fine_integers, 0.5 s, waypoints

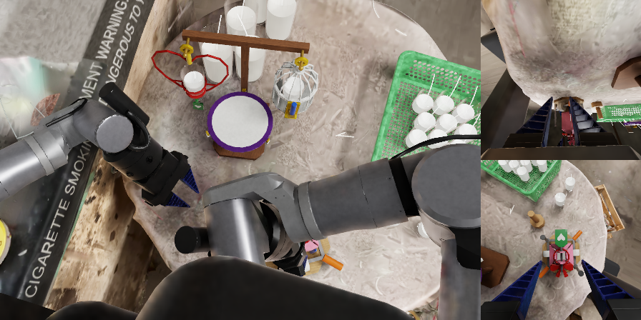R 261 -75 166, 25 -43 -86, -87 -50 0, 81. L 292 167 74, -12 -49 -87, 97 -25 1, 36. Camera 138 7 914, 30 9 -95, 27 -96 0
26145,-7515,16597,24299,-14046,6570,8059,29203,16720,7401,21791,16893,-5769,3588

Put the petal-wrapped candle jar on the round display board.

26778,-8490,11535,24410,-13903,6602,8184,29204,16731,7394,21797,16915,-5761,3646
